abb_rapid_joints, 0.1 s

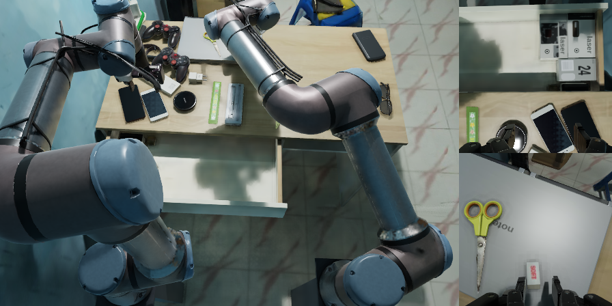R joints -61 -155 -29 -75 88 190, 875 16 83, 17 6 -98, 34 -94 0, 34. L joints -76 -94 -104 -73 90 16, 520 300 213, 0 0 -100, 3 100 0, 72. Camera -84 -6 997, 45 4 -89, 5 -100 -2
T_ROB_R: MoveAbsJ [-61.1,-154.8,-29.1,-75.1,88.2,189.6], vmax, fine, tool0;
T_ROB_R: g_MoveTo 33.8;
T_ROB_L: MoveAbsJ [-76.2,-93.9,-103.8,-72.6,90.2,16.1], vmax, fine, tool0;
T_ROB_L: g_MoveTo 71.6;

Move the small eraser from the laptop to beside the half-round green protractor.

T_ROB_R: MoveAbsJ [-60.9,-159.5,-20.2,-79.4,88.2,189.9], vmax, fine, tool0;
T_ROB_R: g_MoveTo 33.6;
T_ROB_L: g_MoveTo 72.4;
